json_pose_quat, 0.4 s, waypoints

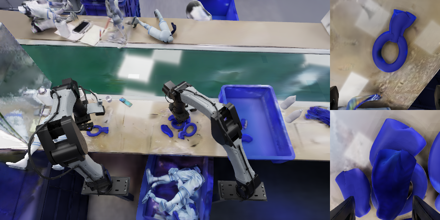R 350 -19 42, -2 -3 -100, -88 -48 3, 58. L 280 430 114, 0 1 -100, -91 -40 -1, 97. Camera -107 48 922, 50 1 -87, 3 -100 1
{"right": {"position": [0.350, -0.019, 0.042], "rotation": [0.019, 0.860, -0.510, -0.001], "gripper": 0.058}, "left": {"position": [0.280, 0.430, 0.114], "rotation": [0.004, -0.838, 0.546, 0.002], "gripper": 0.097}}

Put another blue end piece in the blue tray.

{"right": {"position": [0.343, -0.024, 0.032], "rotation": [0.034, 0.860, -0.509, -0.007]}, "left": {"gripper": 0.098}}
